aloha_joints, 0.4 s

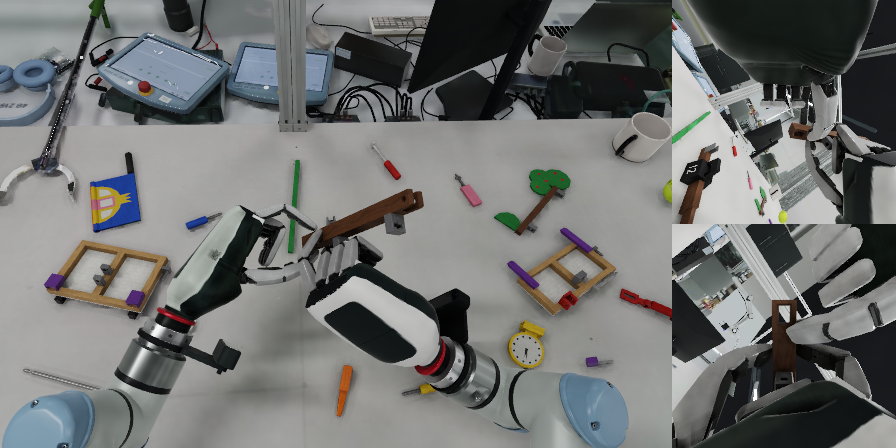R joints 20 -77 109 -141 -78 -225, 499 -40 271, 98 19 3, -18 81 56, 22, tips 25 110 203, 29 145 204, 11 102 144, -14 105 142, -31 108 141. L joints -15 -116 -108 -13 38 -286, 494 -20 262, 9 -99 -6, 96 7 26, 28, tips -29 99 210, -32 141 212, -15 98 148, 10 103 143, 26 109 140. Camera 189 -13 804, 52 -6 -85, -5 -100 4
[-0.255, -2.019, -1.889, -0.226, 0.658, -4.999, 0.30, -0.029, 0.099, 0.210, -0.032, 0.141, 0.212, -0.015, 0.098, 0.148, 0.010, 0.103, 0.143, 0.026, 0.109, 0.140, 0.352, -1.340, 1.906, -2.456, -1.366, -3.920, 0.24, 0.025, 0.110, 0.203, 0.029, 0.145, 0.204, 0.011, 0.102, 0.144, -0.014, 0.105, 0.142, -0.031, 0.108, 0.141]

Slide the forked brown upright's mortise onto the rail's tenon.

[-0.266, -1.937, -1.939, -0.249, 0.663, -5.011, 0.38, -0.029, 0.100, 0.210, -0.032, 0.141, 0.212, -0.015, 0.098, 0.148, 0.010, 0.103, 0.143, 0.026, 0.109, 0.140, 0.352, -1.340, 1.906, -2.455, -1.366, -3.920, 0.00, 0.025, 0.109, 0.203, 0.029, 0.145, 0.204, 0.011, 0.102, 0.144, -0.014, 0.105, 0.142, -0.031, 0.108, 0.141]
